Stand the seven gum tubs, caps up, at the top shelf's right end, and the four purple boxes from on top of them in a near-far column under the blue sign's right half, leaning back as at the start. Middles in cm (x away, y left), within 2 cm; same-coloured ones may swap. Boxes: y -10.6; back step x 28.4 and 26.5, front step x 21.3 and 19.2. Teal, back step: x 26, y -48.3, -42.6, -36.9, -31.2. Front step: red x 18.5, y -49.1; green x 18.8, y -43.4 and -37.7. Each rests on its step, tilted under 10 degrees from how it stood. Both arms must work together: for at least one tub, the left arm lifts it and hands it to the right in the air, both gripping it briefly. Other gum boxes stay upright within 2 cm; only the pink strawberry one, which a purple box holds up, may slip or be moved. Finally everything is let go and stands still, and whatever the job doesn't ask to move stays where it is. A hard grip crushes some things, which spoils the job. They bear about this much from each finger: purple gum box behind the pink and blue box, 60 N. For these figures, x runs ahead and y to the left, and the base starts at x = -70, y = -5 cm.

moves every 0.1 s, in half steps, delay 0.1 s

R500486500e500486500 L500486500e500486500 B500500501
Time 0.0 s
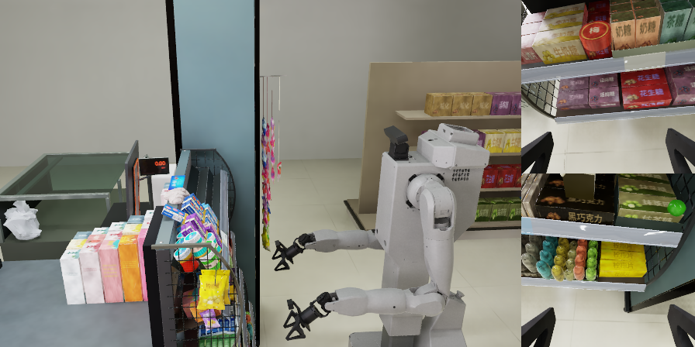C520 R518824784423564501490486599090e668791788 L526823646422562489497514599089e676790661 E500520

R502474500e500472498 L500468504e500472500
R502462500e500460498 L500456504e500460500
R500458500e500456500 L498452502e500456500
R500458498e500454500 L498450502e500454500
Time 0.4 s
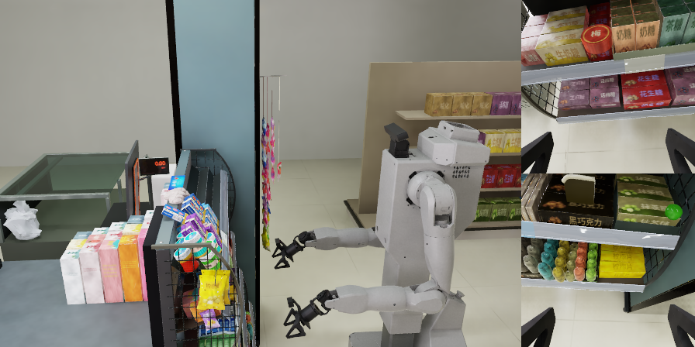C520 R518820784423564501490486599090e668787788 L526820646423563489497514599089e676787661 E500520

R500458500e500454500 L498450502e500454500
R500456500e500454498 L500450502e500454500
R500456500e500456498 L498452504e500456500
R502456498e502456498 L498452502e500456500
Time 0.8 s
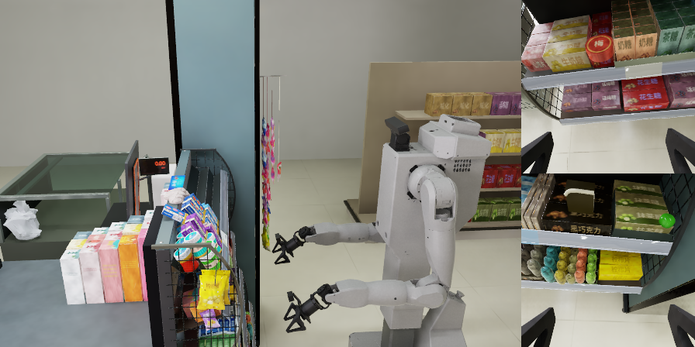C520 R518813784423564501490486599090e668780788 L526812646423562489497514599089e676780661 E500520

R502458498e502456500 L498452502e500456500
R500458500e500454500 L500452502e500454500
R500456500e500454500 L500452502e500454500
R500456500e500454498 L500452502e500454500
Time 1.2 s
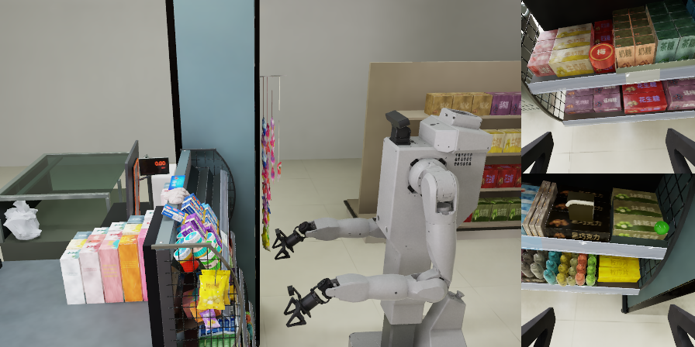C520 R518806784423564501490486599090e668773788 L526805646423562489497514599089e676773661 E500520

R500456500e502456498 L498452502e500456500
R500456500e500456500 L498452500e500456500
R502456500e502456500 L500454500e500456500
R502458500e502454500 L500454500e500454500
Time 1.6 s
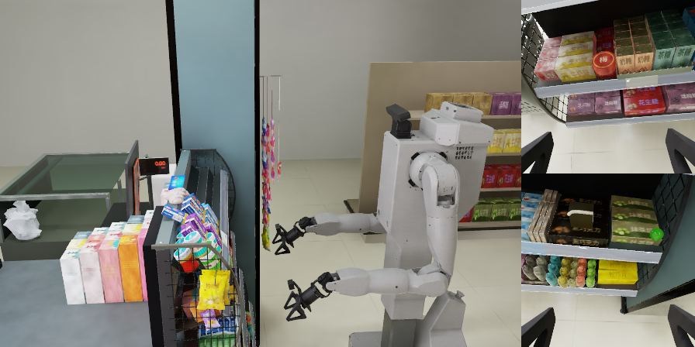C520 R518799784423564501490486599090e668766788 L526798646423562489497514599089e676766661 E500520

R502458500e500454498 L500454500e500454500
R500456500e500454498 L500454500e500454500
R500456500e500456500 L500454500e500454500
R500456500e500456500 L500454500e500456500
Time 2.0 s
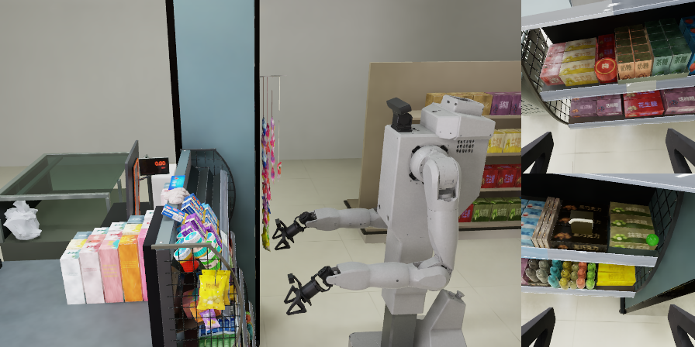C520 R518792784423564501490486599090e668759788 L526791646423562489497514599089e676759661 E500520

R500456500e500456500 L500454500e500456500
R500458500e500454498 L500454500e500454500
R500458500e500454498 L500456502e500454500
R502456500e502454500 L500456500e500454500
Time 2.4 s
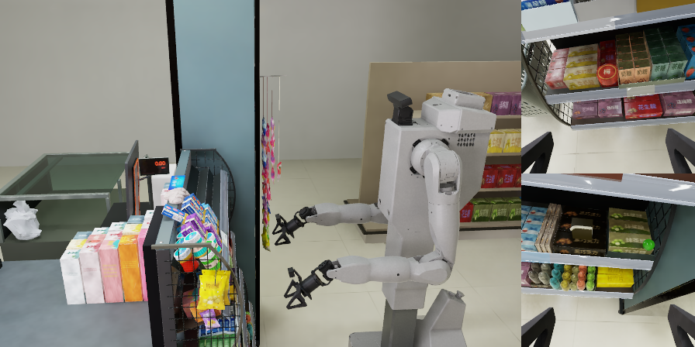C520 R518786784423564501490486599090e668753788 L526785646422562489497514599089e676753661 E500520

R502456500e502456500 L500456500e500456500
R500456500e500456500 L500454500e500456500
R500458500e500456498 L500456500e500454500
R500458500e500454498 L500454500e500454500
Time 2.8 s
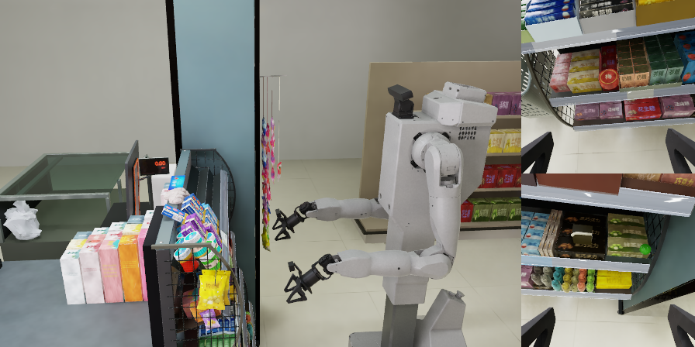C520 R518779784423564501490486599090e668746788 L526778646422562489497514599089e676746661 E500520

R500456500e500454500 L500454500e500454500
R500456500e500454500 L500456500e500454500
R502456500e502456500 L498456500e498456500
R502456500e502456498 L498454500e498456500
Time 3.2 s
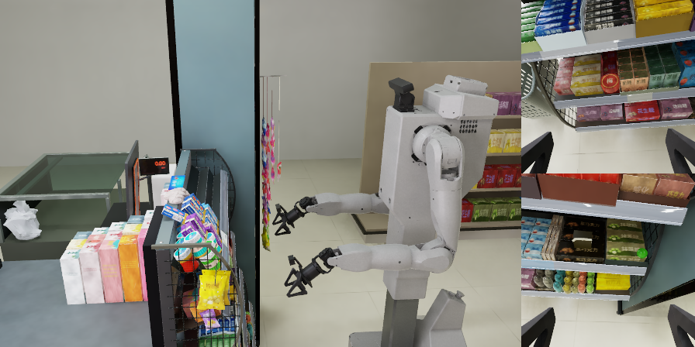C520 R518771784423564501490486599090e668738788 L526770646422562489497514599089e676738661 E500520

R500456500e500456498 L500454498e500456498
R500458500e500454498 L500456500e500454500
R500458500e500454500 L500456500e500454500
R500456500e500454500 L500456498e500454498
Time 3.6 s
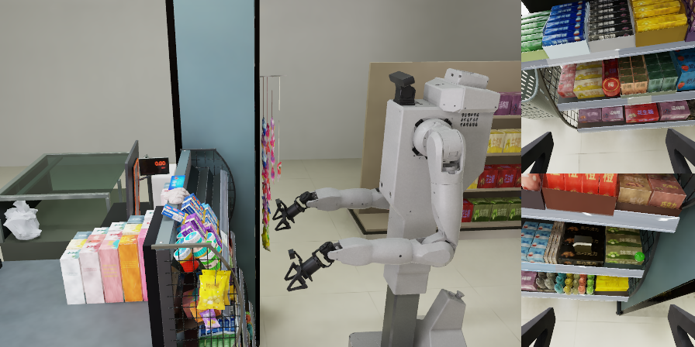C520 R518765784423564501490486599090e668732788 L526764646422562489497514599089e676732661 E500520

R500456500e502456500 L500454500e500454498
R500456500e502456498 L500454500e500456500
R502466500e502466498 L500466498e500466500
R502480500e502480500 L500480498e500480500
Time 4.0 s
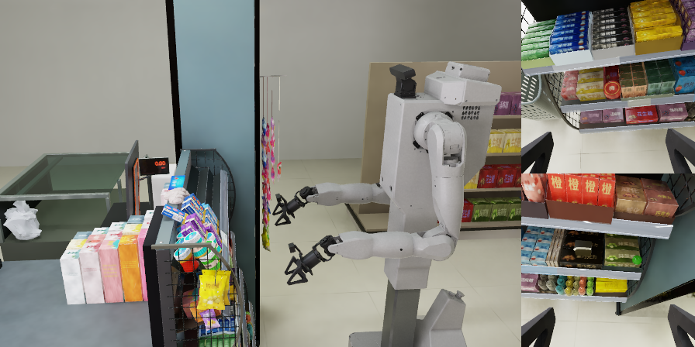C520 R518757784423564501490486599090e668725788 L526756646422562489497514599089e676724661 E500520

R500494500e500490500 L500492500e500490500
Re500492500 Le500492500
Re500494500 Le500494500
Re502494498 Le500494500
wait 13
R500490492500500500483
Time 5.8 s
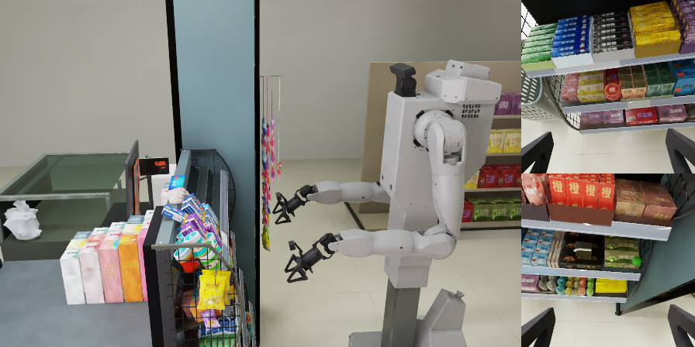C520 R518756784423564501490486599090e668723788 L526754646422562489497514599089e676723661 E500520

R499482486500498502483
R498466470498496504492
R497448456496496506500
R494428437493494510500
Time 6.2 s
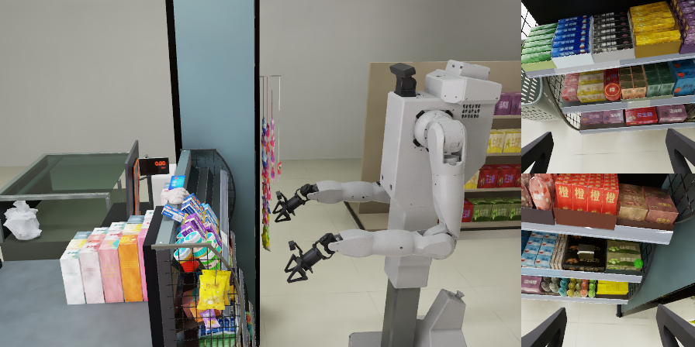C520 R518752781422563499489487598071e668723787 L526754646422562489497514599089e676723661 E500520

R493414423493492512500
R489400411493492512500
R488390407491490513500
R486384403491490515500
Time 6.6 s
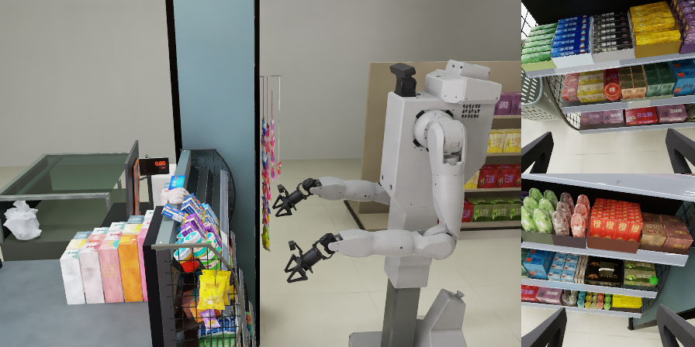C520 R517737765419558492483490598071e667723782 L526754646422562489497514599089e676723661 E500520

R488384407491490515500
R488386405491490513500
R488386407491492513500
R488384407491492513500
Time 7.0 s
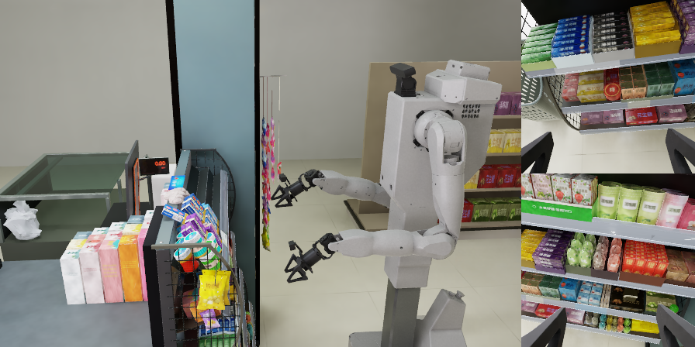C520 R515716746415549482477494597071e662723775 L526754646422562489497514599089e676723661 E500520

R488384405491490515500e454490469
R488384405491490515500e447488475
R488384409491490513500
R487390417493492514500
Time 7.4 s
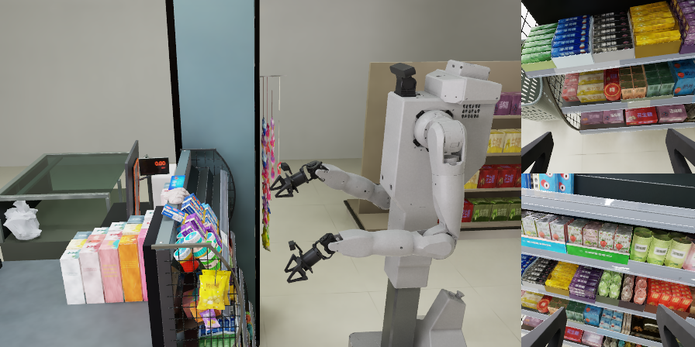C520 R514697728412541474471497596071e655722769 L526754646422562489497514599089e676723661 E500520

R489394419493494514500
R494416432493494510500
R493432447496494508500e454486495
R494456468498496506500e461490516
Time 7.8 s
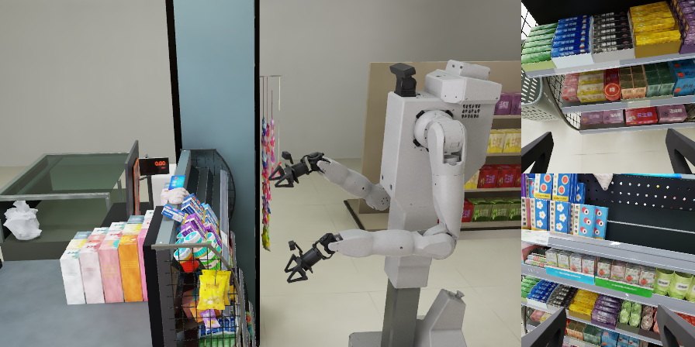C520 R512677711411532467465499594071e646719761 L526754646422562489497514599089e676723661 E500520

R493468484
R494486502
hold
hold
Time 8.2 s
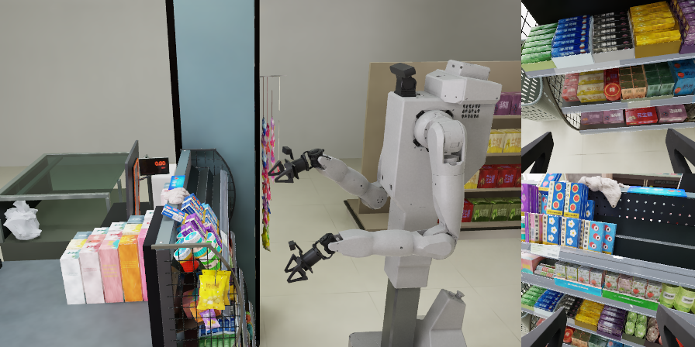C520 R511671707411529465464499593071e641718762 L526754646422562489497514599089e676723661 E500520

hold
B502505501
B504509501
B507513501
B508516501
B509518502
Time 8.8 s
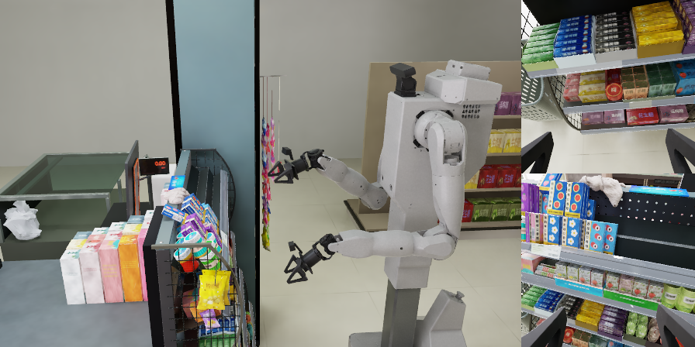C520 R511671705411529466464499593071e640718760 L525754644422562489497514599089e676723660 E500520

B509518502
B509518502
B510518502
B510518501
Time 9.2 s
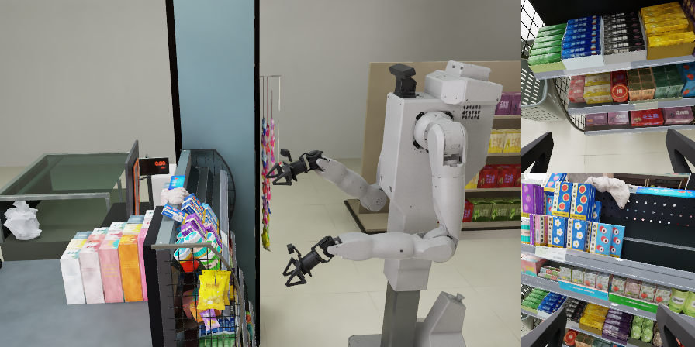C520 R509671700411529465464499593071e638718755 L523754639422562489497514599089e674723655 E500520

B510518501
B510518502
B509518502
B509518502
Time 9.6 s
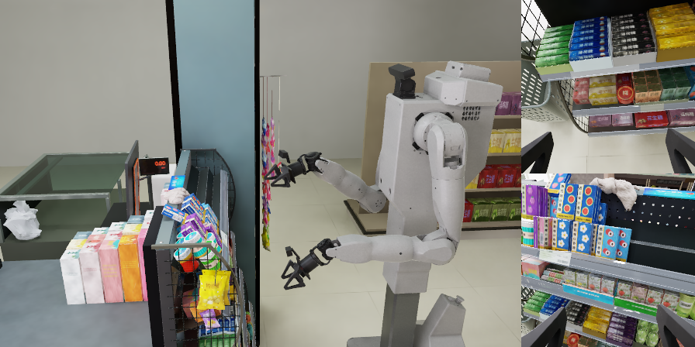C520 R507671695411529465463499593071e636718751 L522754635422562488497514599089e672723651 E500520

B509518502
B509518501
B510518501
B510518502
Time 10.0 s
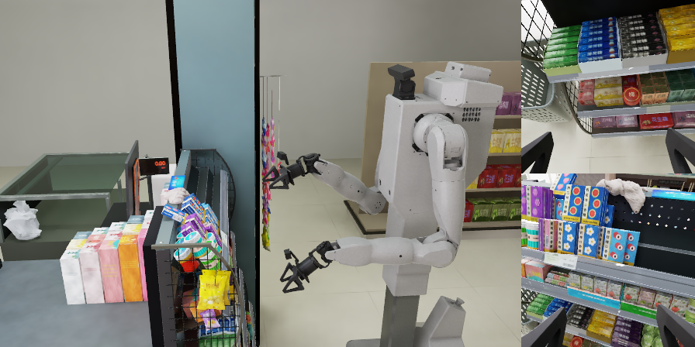C520 R505671689411529465463499593071e634718745 L520754629422562488496514599089e671723646 E500520

B510518502
B509518502
B509518502
B509518502
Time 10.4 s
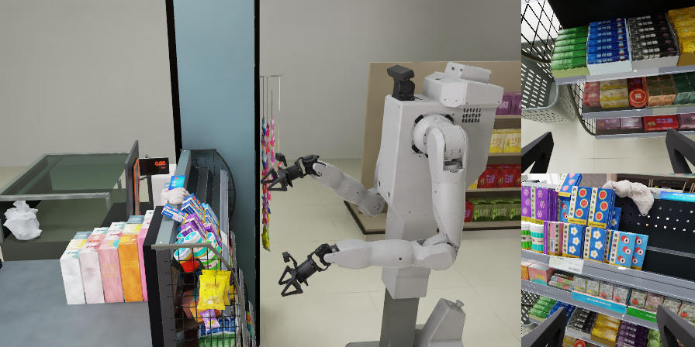C520 R503671685411529465463499593071e632718741 L519754624422562488496514599089e669723641 E500520

B509518501
B510518501
B510518502
B510518502
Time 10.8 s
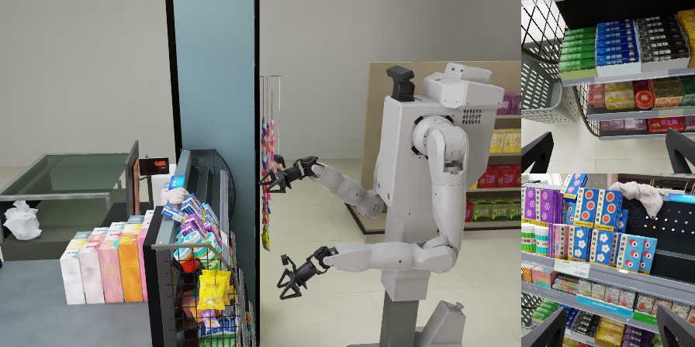C520 R502671679411529464462499593071e630718736 L517754618422562488495514599089e667723636 E500520

B510518502
B509518502
B509518501
B509518501
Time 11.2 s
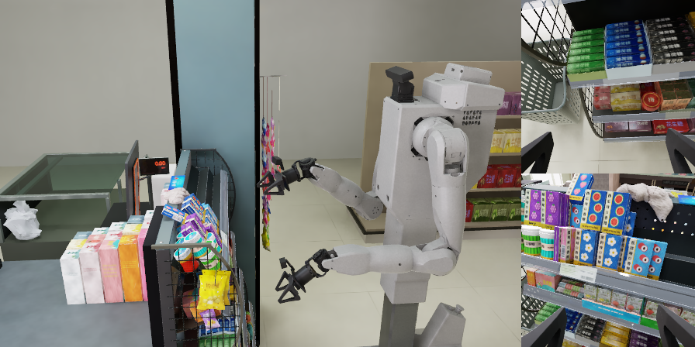C520 R500671674411529464462499592071e628718731 L515754613422562487495514599089e665723631 E500520

B509518502
B510518502
B510518502
B510518502
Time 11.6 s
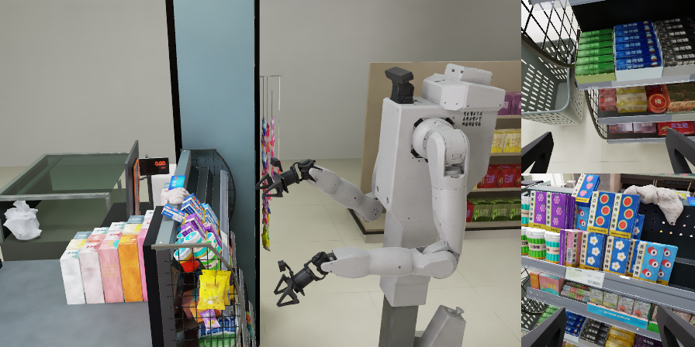C520 R498671668412529464462499592071e626718726 L514754608423562487495514599089e664723627 E500520

B509518501
B509518501
B509518502
B509518502
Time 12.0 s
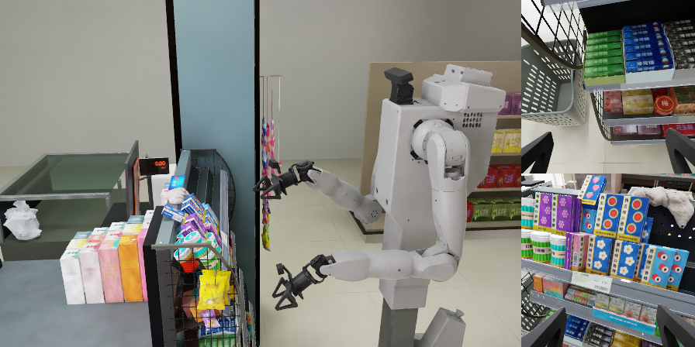C520 R496671663412529463461499592071e624718721 L512754603423562487494514599089e662723622 E500520

B510518502
B510518502
B510518502
B510518501
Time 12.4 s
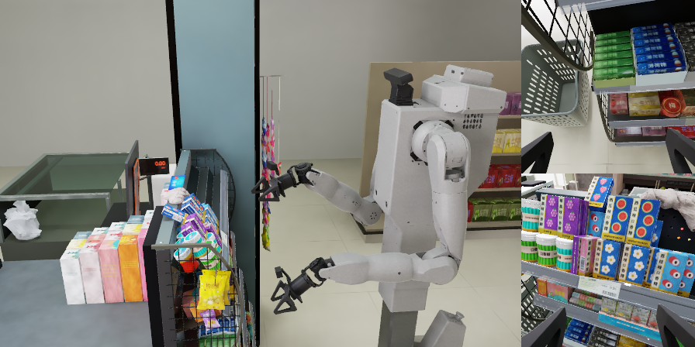C520 R494671658412529463461499592071e622718716 L510754597423562486494514599089e661723617 E500520

B509518501
B509518502
B509518502
B509518502
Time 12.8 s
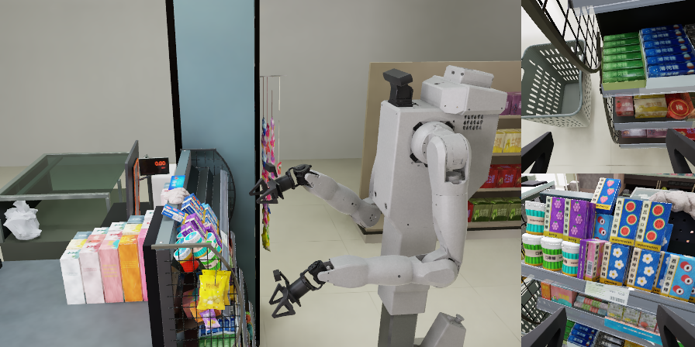C520 R493671652412529463461499592071e620718711 L509754592423562486494514599089e659723612 E500520

B510518502
B510518502
B510518502
B509518501
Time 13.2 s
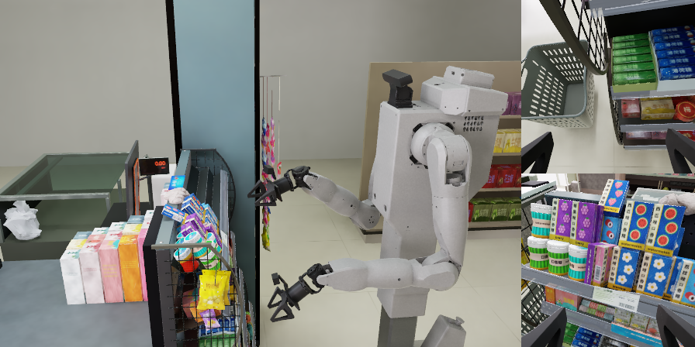C520 R491671648412529462460499592071e618718707 L508754587423562486493514599089e658723608 E500520

B509518501
B509518502
B510518502
B510518502
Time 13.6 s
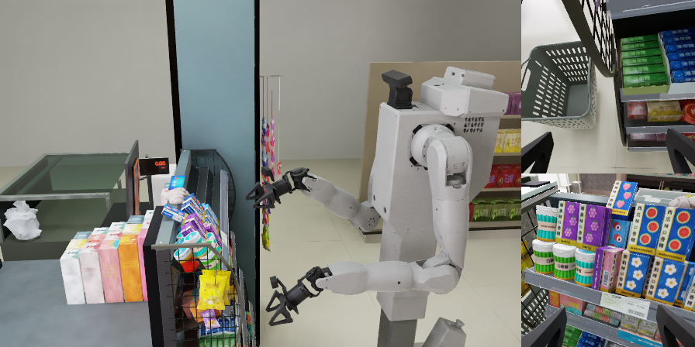C520 R489671642412529462460499592071e616718702 L506754581423562486493514599089e656723603 E500520

B510518502
B509518502
B509518501
B509518501
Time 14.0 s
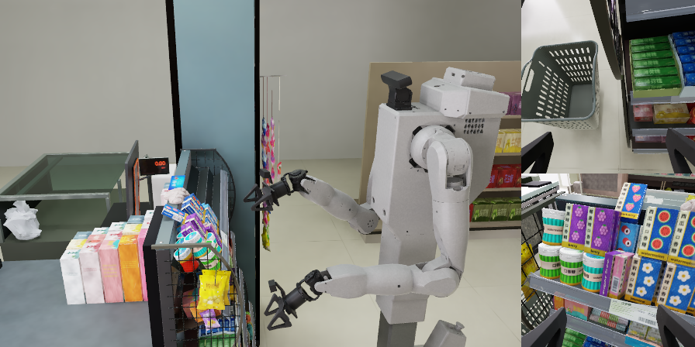C520 R487671636412529462460499592071e614718697 L504754576423562485493514599089e654723598 E500520

B510518502
B510518502
B510518502
B510518502
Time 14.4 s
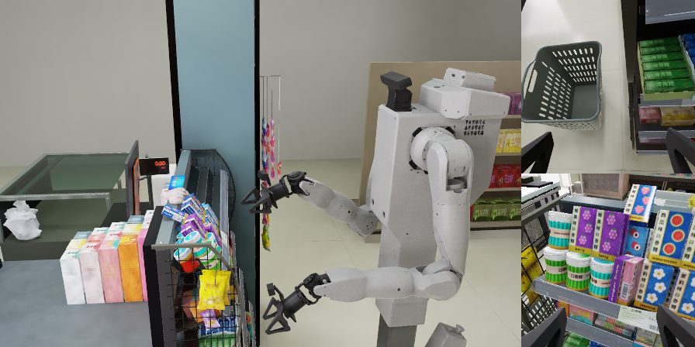C520 R486671632412529461459499591071e613718693 L503754572423562485492514599089e653723594 E500520

B509518501
B509518501
B507513501
B505509501
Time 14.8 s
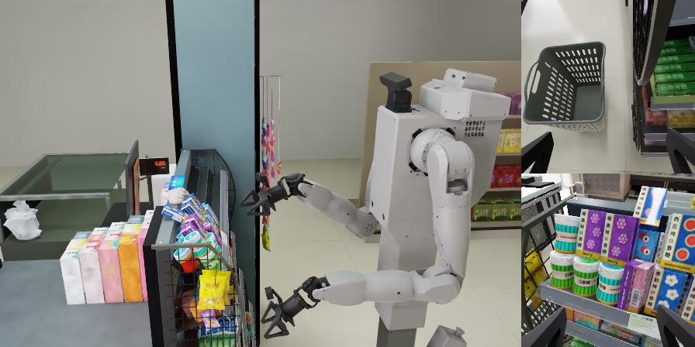C520 R484671626413529461459499591071e611718687 L502754566423562485492514599089e651723589 E500520

B503504501
hold
hold
hold
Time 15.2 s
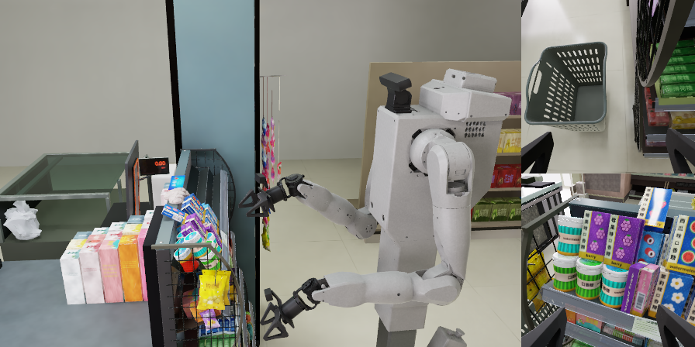C520 R484671624413529461459499591071e610718685 L501754564423562485492514599089e651723587 E500520

R492498497498504500500
R485496494498506500500
R468492484498514500500e475484473
R450484480500520500500e462476461
R431476468498526502500
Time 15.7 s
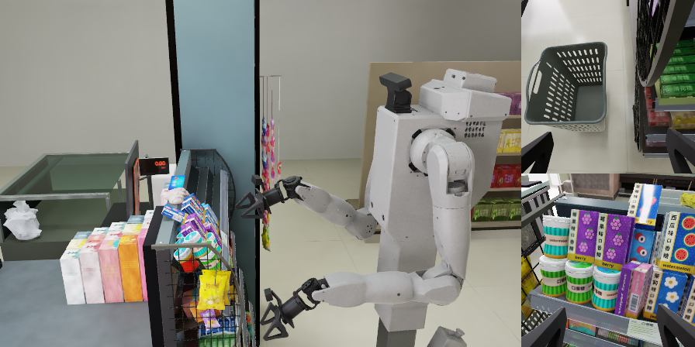C520 R479673624410531469467499594071e608716682 L501754564423562485492514599089e651723587 E500520

R455476473498518502500e462474459 Le500498500
R452478464496520500500e455466454
R464484484500514502500e461478485 Le500498500
R476490499500508502500e471488505 Le500498500
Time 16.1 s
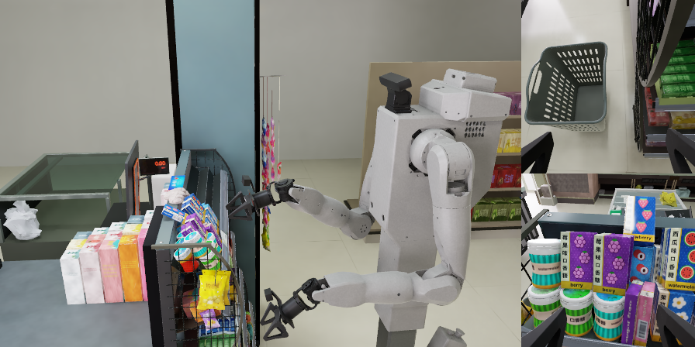C520 R469670619406530483482500598071e600712674 L501754564423562485492514599089e651723587 E500520

R472482485500510498500
R470494495504512496500e467478488 Le500498500
R456486479503516494500
R474478481500510498500e461472487 Le500498500
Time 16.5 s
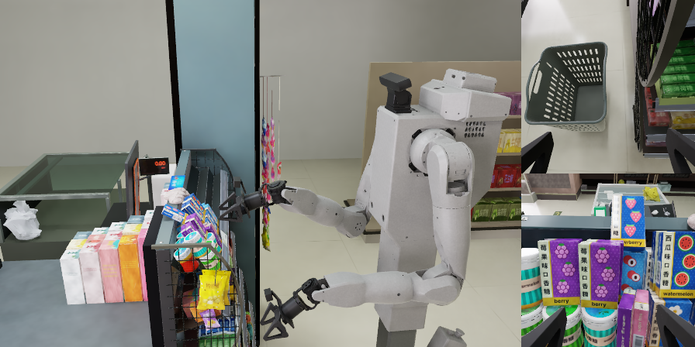C520 R463671618406533491490498599071e595708671 L501754564423562485492514599089e651723587 E500520

R485488490e469484508 Le500498500
R479486488505506491500
R475496503507510491500e469474488 Le500498500
R487490492e473482503 Le500498500
